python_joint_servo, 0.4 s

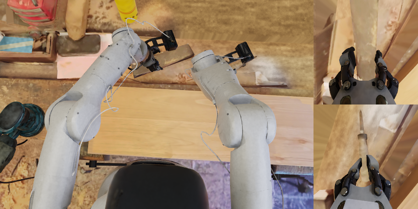R joints -158 95 97 -64 155 37 -24, 545 -277 24, 25 -48 -84, -89 -45 0, 13. L joints -7 -96 58 -34 -31 -39 -29, 565 4 42, 11 -39 -92, -93 -37 5, 54. Camera 199 -11 1194, 17 1 -99, 4 -100 0
right.servo_j([-2.765, 1.662, 1.685, -1.126, 2.714, 0.647, -0.412])
right.gripper.move(0.013)
left.servo_j([-0.127, -1.684, 1.017, -0.586, -0.541, -0.673, -0.506])
left.gripper.move(0.054)

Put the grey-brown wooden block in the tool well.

right.gripper.move(0.000)
left.servo_j([-0.074, -1.700, 1.021, -0.519, -0.535, -0.685, -0.495])
left.gripper.move(0.013)
